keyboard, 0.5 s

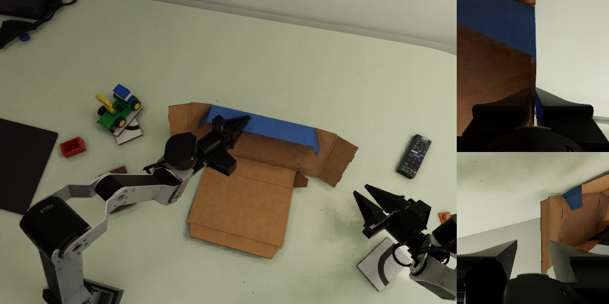R 319 693 156, -52 30 80, -85 -29 -44, 40. L 36 618 312, 76 8 65, 2 -100 10, 3. Camera 771, -1 94 35, 100 1 0

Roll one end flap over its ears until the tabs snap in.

L> a11 f6 s39 i2 l1 x3
